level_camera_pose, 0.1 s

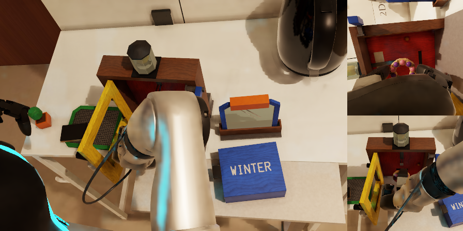R -158 598 334, 34 16 93, -14 98 -12, 51, tips -32 51 128, -30 110 124, -56 44 54. L -413 538 285, 27 94 -21, 59 1 81, 28, tips 7 67 131, 3 101 134, 43 41 59. Camera 708, -17 86 48, 98 20 0
R460650334534516593486598488051t500500500i500500500m500500500 L397635321527594479559501581028t500500500i500500500m500500500

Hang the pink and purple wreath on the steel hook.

R461647336532502595495600500005 L397635321527594479559501581027i500499500
